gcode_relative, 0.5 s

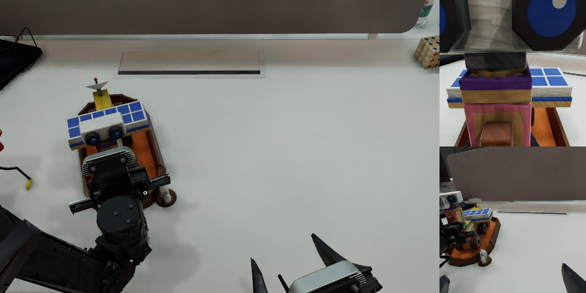R 203 -77 200, 94 35 0, 35 -94 1, 87. L 419 202 115, 94 32 -5, 32 -95 0, 31. Camera -1 3 698, 61 1 -79, 0 -100 -2

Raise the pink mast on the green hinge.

T1 G91 G1 X0.0 Y0.0 Z0.0 A0.0 B0.0 C0.0 S87.4
T2 G91 G1 X0.9 Y-1.0 Z-2.1 A0.9 B-2.7 C-0.1 S18.5
